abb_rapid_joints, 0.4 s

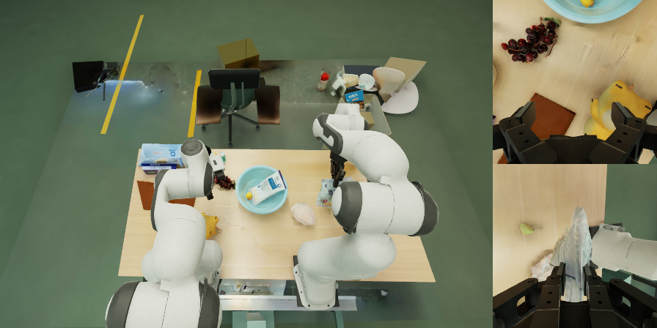R joints -5 -2 -5 -131 -5 90 39, 319 -329 236, -64 3 -77, -77 4 64, 18. L joints 9 -39 -18 -166 -15 127 28, 308 210 222, 0 -1 -100, -94 -35 0, 85. Camera -111 44 1237, 46 0 -89, -1 -100 0
T_ROB_R: MoveAbsJ [-5.1,-2.1,-5.0,-131.3,-4.8,89.6,39.5], vmax, fine, tool0;
T_ROB_R: g_MoveTo 18.4;
T_ROB_L: MoveAbsJ [9.1,-39.4,-18.0,-166.0,-14.6,127.1,28.3], vmax, fine, tool0;
T_ROB_L: g_MoveTo 84.8;

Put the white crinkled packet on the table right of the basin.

T_ROB_R: MoveAbsJ [-8.3,9.5,-8.0,-118.3,-10.6,79.0,32.5], vmax, fine, tool0;
T_ROB_R: g_MoveTo 0.0;
T_ROB_L: MoveAbsJ [9.2,-39.5,-18.1,-166.0,-14.8,127.1,28.6], vmax, fine, tool0;
T_ROB_L: g_MoveTo 85.0;
